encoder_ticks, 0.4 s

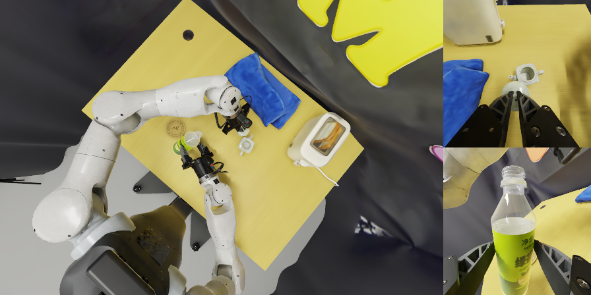R joints -87 -65 44 -110 52 19 12, 304 160 143, 32 94 -9, 74 -31 -60, 63. L joints 13 -61 -7 -69 -24 31 -65, 504 28 127, -1 -47 -88, -100 2 0, 7. Camera 351 11 905, 4 4 -100, 66 -75 0
1057,1309,2545,791,2639,2261,2187,63,2196,1359,1969,1262,1774,2398,1304,7

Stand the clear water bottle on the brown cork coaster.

1101,1283,2495,817,2551,2238,2189,52,2202,1348,1970,1242,1773,2416,1317,0
